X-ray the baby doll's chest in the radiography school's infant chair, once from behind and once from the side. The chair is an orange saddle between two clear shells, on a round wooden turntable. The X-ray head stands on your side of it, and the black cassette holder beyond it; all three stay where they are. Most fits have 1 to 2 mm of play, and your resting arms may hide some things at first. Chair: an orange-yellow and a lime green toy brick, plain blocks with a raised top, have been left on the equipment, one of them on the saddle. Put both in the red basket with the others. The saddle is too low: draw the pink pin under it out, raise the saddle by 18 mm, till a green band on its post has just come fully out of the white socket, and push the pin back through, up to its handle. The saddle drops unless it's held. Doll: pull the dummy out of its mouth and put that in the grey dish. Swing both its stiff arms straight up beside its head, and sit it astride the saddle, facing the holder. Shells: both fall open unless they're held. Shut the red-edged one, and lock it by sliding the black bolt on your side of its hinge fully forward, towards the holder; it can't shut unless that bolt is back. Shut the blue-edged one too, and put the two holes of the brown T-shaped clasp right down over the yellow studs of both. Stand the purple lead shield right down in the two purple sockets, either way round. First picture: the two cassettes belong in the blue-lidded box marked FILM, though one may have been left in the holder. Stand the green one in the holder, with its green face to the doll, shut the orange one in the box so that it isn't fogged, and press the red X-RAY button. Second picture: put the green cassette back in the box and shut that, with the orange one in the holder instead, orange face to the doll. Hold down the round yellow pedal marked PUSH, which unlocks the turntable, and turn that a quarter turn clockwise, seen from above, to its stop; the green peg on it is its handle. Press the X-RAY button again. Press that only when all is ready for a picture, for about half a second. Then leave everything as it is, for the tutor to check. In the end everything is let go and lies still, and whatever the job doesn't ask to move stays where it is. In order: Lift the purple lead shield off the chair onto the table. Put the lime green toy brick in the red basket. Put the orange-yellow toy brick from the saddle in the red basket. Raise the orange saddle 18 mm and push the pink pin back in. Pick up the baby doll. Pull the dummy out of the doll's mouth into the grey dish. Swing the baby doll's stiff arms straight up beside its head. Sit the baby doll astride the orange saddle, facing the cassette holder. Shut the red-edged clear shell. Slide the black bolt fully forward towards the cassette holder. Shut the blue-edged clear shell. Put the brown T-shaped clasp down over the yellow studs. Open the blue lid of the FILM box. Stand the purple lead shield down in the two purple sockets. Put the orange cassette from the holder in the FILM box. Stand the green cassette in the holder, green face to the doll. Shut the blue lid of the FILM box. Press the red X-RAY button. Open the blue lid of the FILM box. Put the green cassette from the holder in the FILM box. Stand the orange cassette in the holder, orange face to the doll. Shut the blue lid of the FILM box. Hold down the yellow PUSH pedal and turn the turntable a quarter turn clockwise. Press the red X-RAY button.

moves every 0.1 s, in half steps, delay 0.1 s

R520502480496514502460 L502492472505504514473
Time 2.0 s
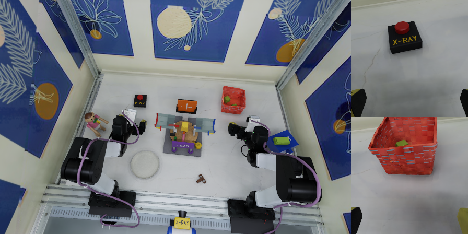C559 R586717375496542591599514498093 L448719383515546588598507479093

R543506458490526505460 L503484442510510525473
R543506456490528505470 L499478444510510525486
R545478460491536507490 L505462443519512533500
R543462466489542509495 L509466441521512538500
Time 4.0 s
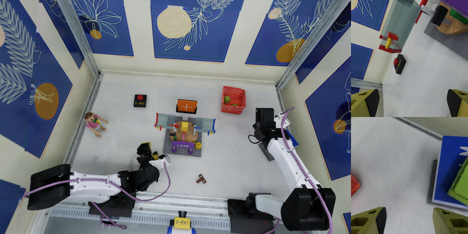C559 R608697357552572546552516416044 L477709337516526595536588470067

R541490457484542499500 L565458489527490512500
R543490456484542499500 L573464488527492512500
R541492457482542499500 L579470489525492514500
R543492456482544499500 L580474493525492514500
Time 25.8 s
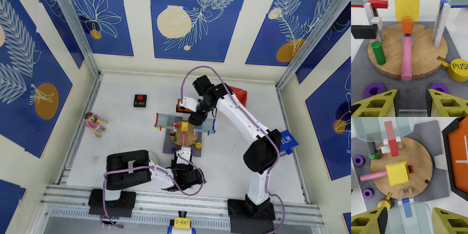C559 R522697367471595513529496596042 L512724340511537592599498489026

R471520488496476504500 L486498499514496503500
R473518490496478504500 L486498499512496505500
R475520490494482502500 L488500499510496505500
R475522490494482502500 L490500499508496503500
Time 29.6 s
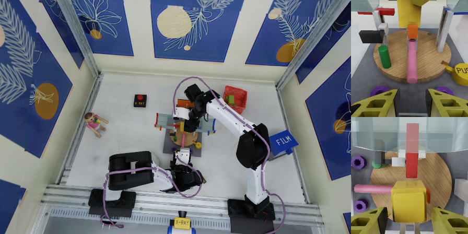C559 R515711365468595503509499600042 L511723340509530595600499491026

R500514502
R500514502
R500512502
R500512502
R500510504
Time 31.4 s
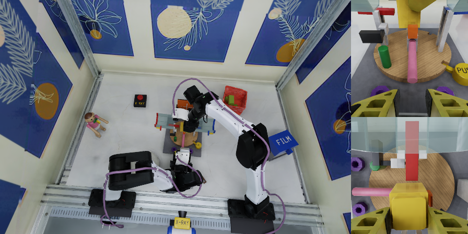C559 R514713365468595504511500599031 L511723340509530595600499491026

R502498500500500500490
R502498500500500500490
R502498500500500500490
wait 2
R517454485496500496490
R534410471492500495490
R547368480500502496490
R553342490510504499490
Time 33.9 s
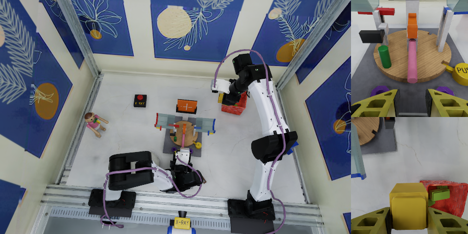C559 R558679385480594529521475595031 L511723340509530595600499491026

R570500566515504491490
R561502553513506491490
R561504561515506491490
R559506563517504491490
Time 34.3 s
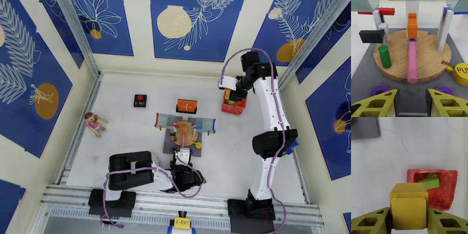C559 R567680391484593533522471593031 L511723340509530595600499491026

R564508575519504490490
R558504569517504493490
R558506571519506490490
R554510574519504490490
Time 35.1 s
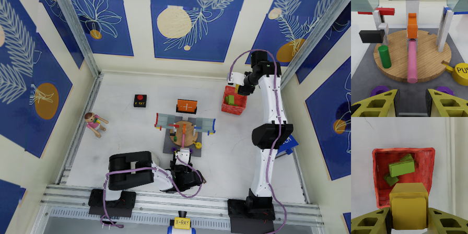C559 R584688409493591541524461589031 L511723340509530595600499491026

R547544564515504491490
R541530561515504493490
R539544561516504495490
R537558557516504495490
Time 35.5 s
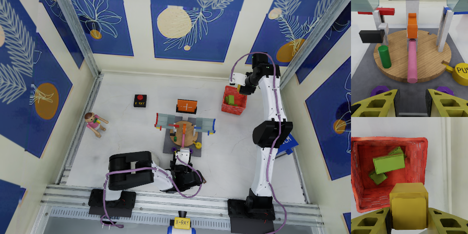C559 R589695414497590544524458588031 L511723340509530595600499491026

R530562550516504495490
R522542542520504494490
R515516541526502496490
R513500537528502498490
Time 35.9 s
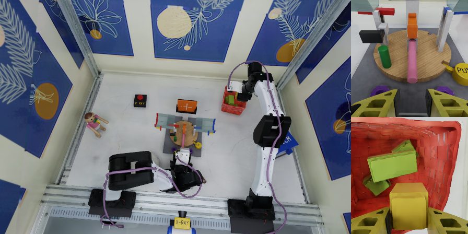C559 R592714416498592538524463590031 L511723340509530595600499491026

R513484533528502498490
R510478529524502498490
R510474527522502498490
R510470523520502498490
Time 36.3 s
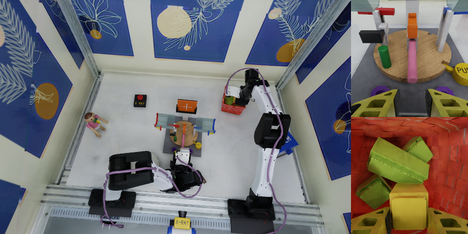C559 R592722416498592540524462589031 L511723340509530595600499491026

R510468519518502499490
R509464517516502499490
R509462517516502499490
R509464517516502499490
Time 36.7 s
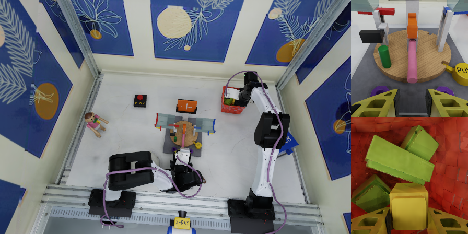C559 R592726416499592540524461589031 L511723340509530595600499491026

R509468515514502499490
R509466515514502499490
R507462515514502499490
R507462515514502499490
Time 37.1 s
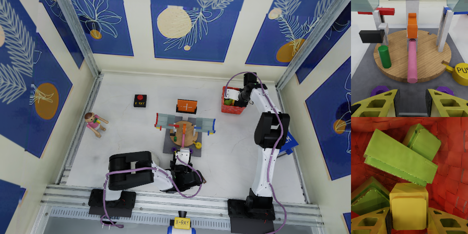C559 R592728416499591541523461589031 L511723340509530595600499491026

R507460513514502499490
R507458513512502501490
R507458513512502501490
R507458513512502501490
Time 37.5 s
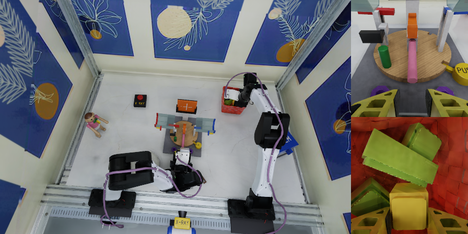C559 R592728416499591541523460589031 L511723340509530595600499491026

R507460513512502501490
R507464511510502501490
R503478510508500499490
R498494506
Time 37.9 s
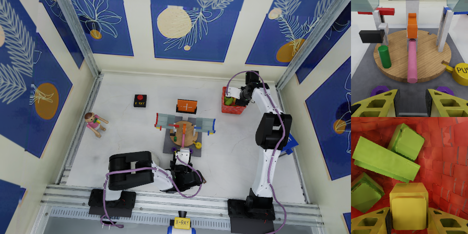C559 R593723418500589545524456587031 L511723340509530595600499491026

R496506502
R496508500
R496508498
R496508498
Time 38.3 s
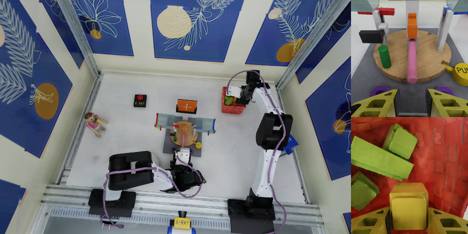C559 R594722418500589547524455586031 L511723340509530595600499491026

R496508498
R498508498
R498506498
R500506498
R500506498
R500506498
R500506500
R500504500
hold
R500502500498500500514 L498502502
R498502500498500500511 L496502504
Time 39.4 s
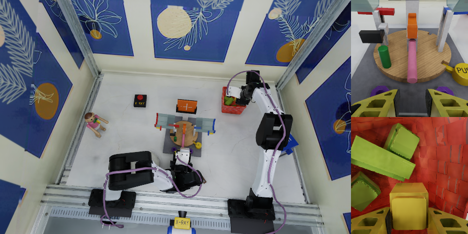C559 R594722418500589546524455586031 L511723340509530595600499491026

R500502500500500500507 L496502504
L496502504
R493480487494500500500 L496502504
R484456473490500501500 L498502504
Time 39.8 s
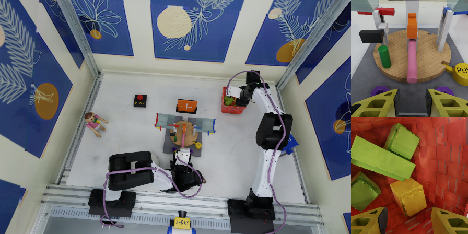C559 R594722418500589546524455586042 L511723340509530595600499491026

R486432471490500501500 L498504502
R486416475 L496504500
R484406481500500500500 L496506498
R485406483502500500500 L494506498
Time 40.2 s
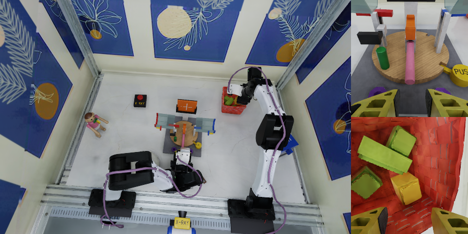C559 R593716417500590544524457587042 L511723340510530595599498490026

R473406466502504504500 L494506498
R464398451502508506500 L496504500
R464408449500510506500
R457418437498514506500
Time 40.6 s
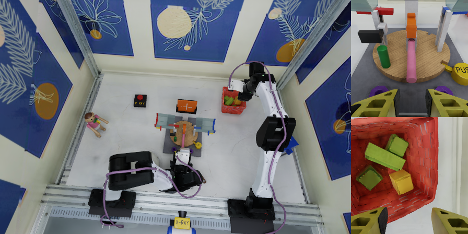C559 R590705415499589546525456586042 L511723340510530595599499490026

R454438428493516509500
R451448418489520509500
R465460435491516507500
R461462437491522509500
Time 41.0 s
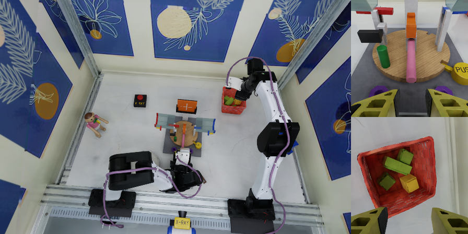C559 R582695407496589546530457585042 L511724340510530595599499490026

R454466434491528509500
R442468425489532511500
R455470438491526509500
R455470440493528509483
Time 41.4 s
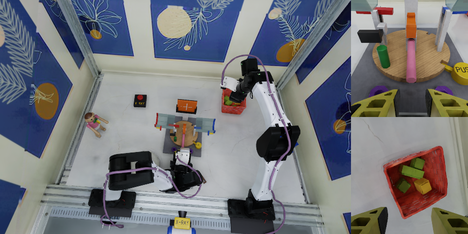C559 R574691400495590543540462583042 L511723340510530595599499490026

R457474439491534511483
R446476430489538511492
R457478441491530509500
R457480439491532509500
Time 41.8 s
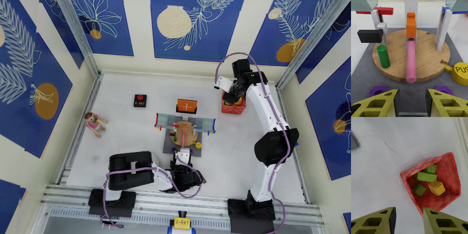C559 R564688394495591541551467579025 L511724340510530595599499490026

R459484437491538509500
R452486432489540509500
R438486425489542511500
R439488423491544511500
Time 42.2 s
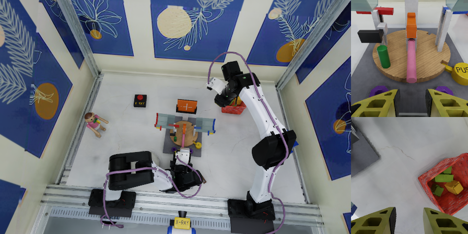C559 R554687388494592539563473573025 L511724340510530595599499490026

R452490428491544509500
R456492427491548509500
R454494430493550509500
R460496433493546507500
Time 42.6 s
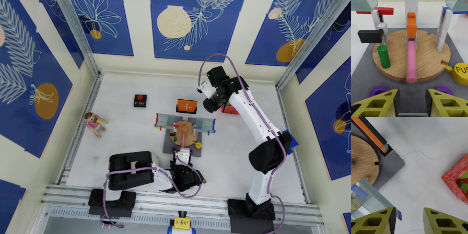C559 R541687379494593535576481563025 L511724340510530595599499490026

R460500431493548507500
R462502433495550506500
R473502438494546504500
R471506438496548504500
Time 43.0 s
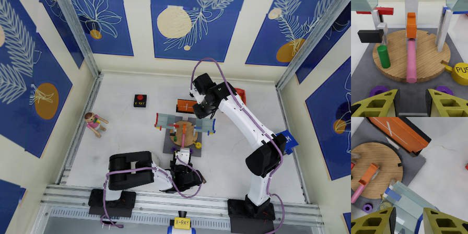C559 R530689370495595532586488549025 L511724340510530595599499490026

R469508438497552506500
R479508446498546502500
R476514448500548504500
R474522450500554504500
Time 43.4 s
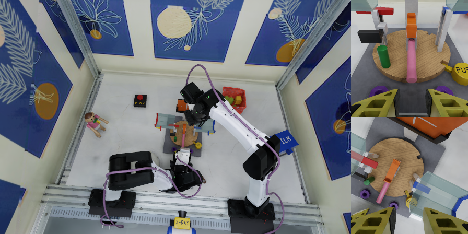C559 R522692362496595530594493533025 L511724340510530595599499490026

R485518463502544502500
R478524480504544504500
R477540494506546503500
R486538499506536502500
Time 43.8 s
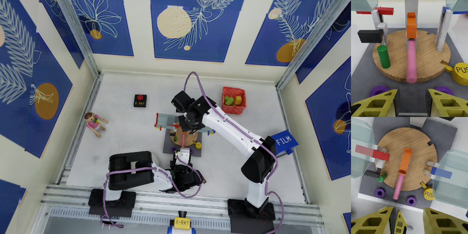C559 R516695356498596528599497514025 L511724340510530595599499490026

R488554505504530500500
R495560512504526498500
R497560516504524496500
R499556516504522496500
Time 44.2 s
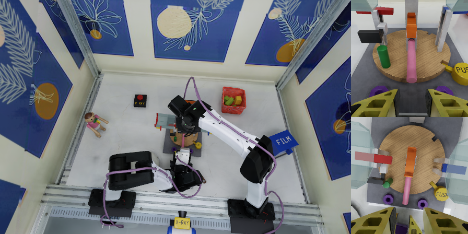C559 R514700355498596529600501503025 L511724340510530595599499490026

R503548516506518496500
R507542513505516494500
R509538513503514494500
R509532511503512492500
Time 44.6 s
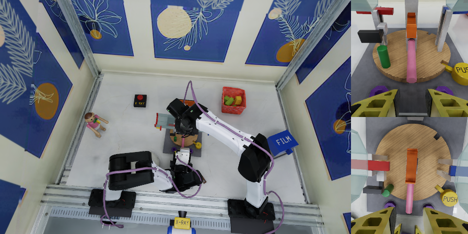C559 R513706356499596529600502495025 L511724340510530595599499490026

R511532511503510492500
R513534511503510490500
R513538511501510490500
R513536511501510490500
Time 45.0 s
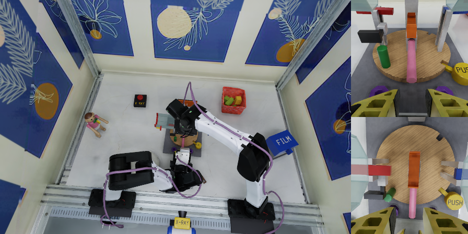C559 R512708358499595530600504493025 L511724340510530595599499490026

R515530507501508490500
R516524505501508490500
R516520505501506490500
R518520505501506490500
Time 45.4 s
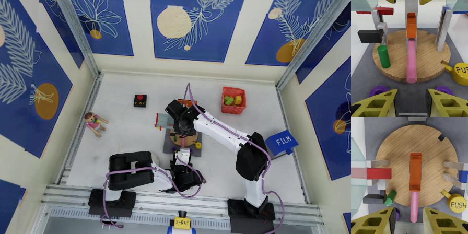C559 R511710358499595530600504491025 L511724340510530595599499490026

R518520505501506490500
R514518503501506490500
R510512501501504492500
R508506501
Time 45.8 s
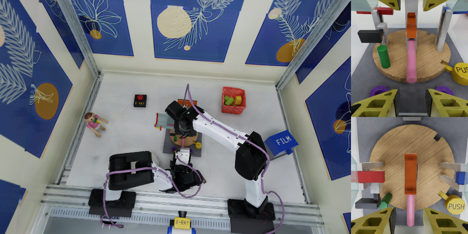C559 R512712359503595530599501489025 L511724340510530595599499490026

R506500500
hold
hold
hold
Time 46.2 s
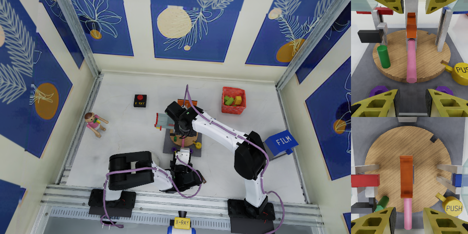C559 R513713359505595531599499488025 L511724340510530595599499490026

hold
R500510502 L501502510
R498522506 L504504522502500498500
R497526508 L504506526
R493528511 L508508523500502498500
R491526511 L512504519
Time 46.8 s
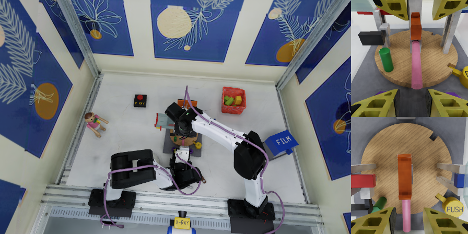C559 R513715359505595530599498488025 L510725343508530595600501491026

R493524513 L513502517
R493516511 L513500511500502494500
R495516510 L515500509502502494500
R495516510 L515498509502504494500
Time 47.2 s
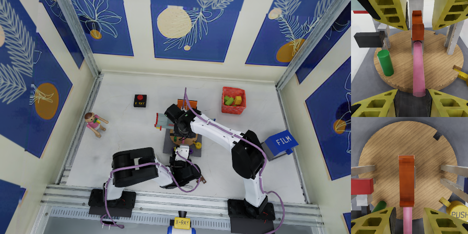C559 R513718359505595530599498488025 L510726346507531595600503492025

R495518510 L515498511501502492500
R497518512 L513494513501502492500
R497518512 L515496511501502492500
R499516512500496502500 L515496511501504492500
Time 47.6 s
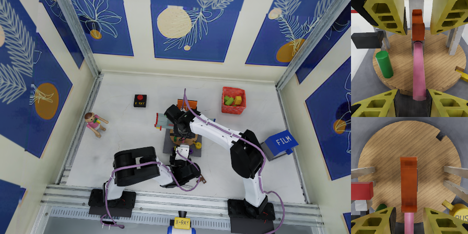C559 R512720360505595531599499488025 L510727347507531595600504492025

R499514510 L515496509499504492500
R499510508 L514494505499502490500
R495506506 L514494503501502490500
R495504506 L514492501501502490500
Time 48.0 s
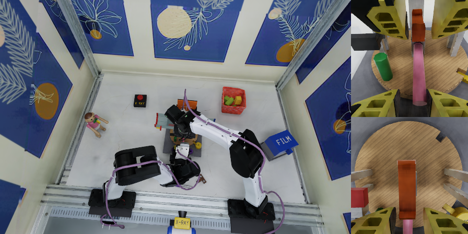C559 R513721360505595531599499488025 L510727348507531595600504491025

R496504504 L514492501501502490500
R496504504 L514492501501502492500
R496504504 L512494501501502492500
R496504502 L510496501500502494500
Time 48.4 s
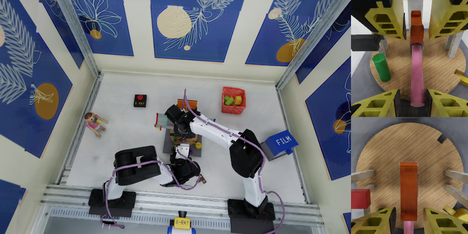C559 R513721361504595531599499489025 L510727348508530595600502491025

R496504500 L508496499
L504498500
L504498500
L502498500
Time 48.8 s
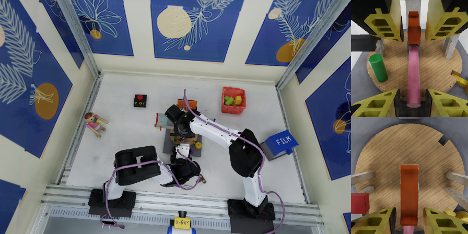C559 R513722361504595531599499490025 L511727348509531595600500490025

L502496500
L502496500
L502496500
hold
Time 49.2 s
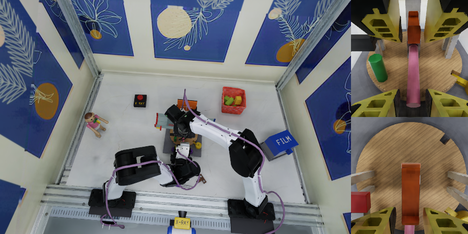C559 R512722361504595531600499490025 L511727348509531595600500490025

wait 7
R500498500500500500482 L500498500500500500480
R500498500500500500482 L500498500500500500480
R500498500500500500492 L500498500500500500492
R500498500500500500494 L500500500500500500495
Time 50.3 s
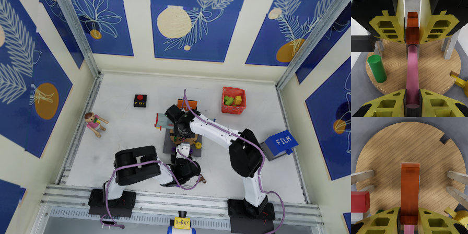C559 R512722361504595531599499490015 L511726348509531595600500490011

R500498500500500500494 L500500500500500500495
R500498500500500500494 L500500500500500500495
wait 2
L495500482498504504490
L491500467497508506490
L490500471495508506490
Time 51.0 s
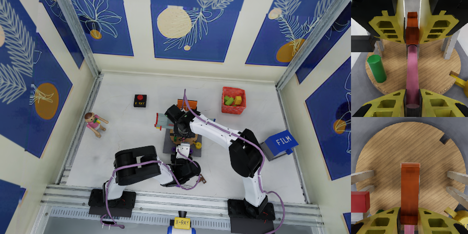C559 R512722361504595531599499490014 L511726348510531595599500490011

L485500463494510504490
L485498463494510502490
L487498465494510500490
L490500475496506500490
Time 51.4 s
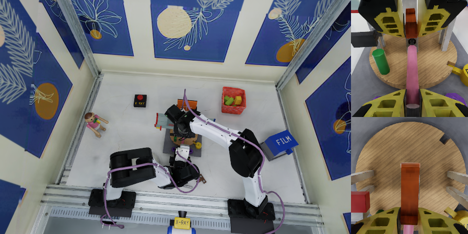C559 R512722361504595531599499490014 L510726344512533593599503486011

L493502485
R498490502 L495502486
R498484502 L495502488
R498480504 L495502488
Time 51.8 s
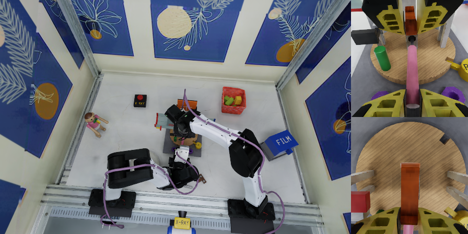C559 R512722361504595530599499490014 L510726343513534593599504485011

R498478504 L495502488
R498474504 L495502490
R500468506 L496502494
R500474504 L496500500
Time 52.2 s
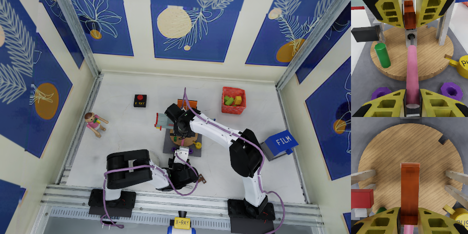C559 R512720361504595530599499490014 L510726341514535593599503483011

R500480504
R500484504
R500486504
R498486504
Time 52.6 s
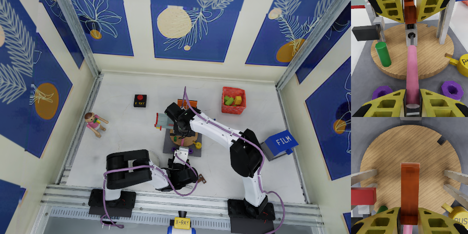C559 R512719361504595530599499490014 L509726341515535593599503483011

R498486504
R500486504
R500488504
R500490504
R498490504
R500490504
R500490504
R500492502
R500492502
R500492502
R500492502
R502494502
R500494502
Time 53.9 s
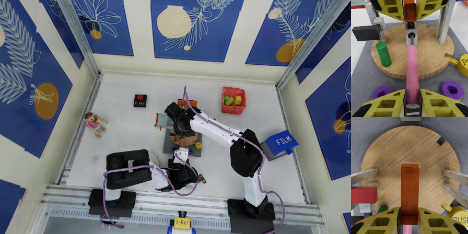C559 R512718361504595530600499490014 L509726341515535593599503483011

R500496502
R502498502
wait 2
L498500504
L499500510500496500490
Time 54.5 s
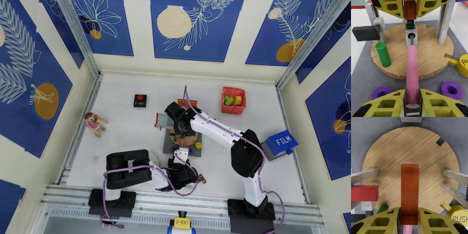C559 R512717361504595530600499490014 L509726341515535593599503483011

L501500514
L504500520500494498490
L506500522500494498490
L510500523500494498490
